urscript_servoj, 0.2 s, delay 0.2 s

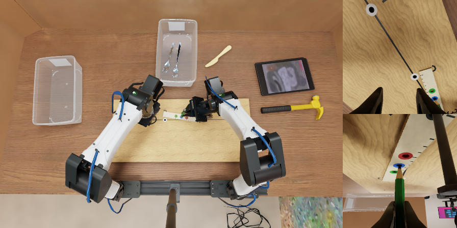R joints 16 109 68 -40 -47 102, 316 -43 83, -9 73 -68, -99 -12 1, 10. L joints -25 102 83 -69 0 -85, 301 105 129, 0 -1 -100, 85 -52 0, 35. Camera 145 0 919, 20 2 -98, 0 -100 -2
servoj([0.2766, 1.8979, 1.1829, -0.7050, -0.8125, 1.7780]) # right
rq_move(228) # right
servoj([-0.4434, 1.7800, 1.4539, -1.2118, 0.0001, -1.4796]) # left
rq_move(159) # left

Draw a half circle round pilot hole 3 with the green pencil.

servoj([0.2906, 1.8885, 1.1786, -0.6938, -0.7846, 1.8049]) # right
rq_move(255) # right
rq_move(162) # left
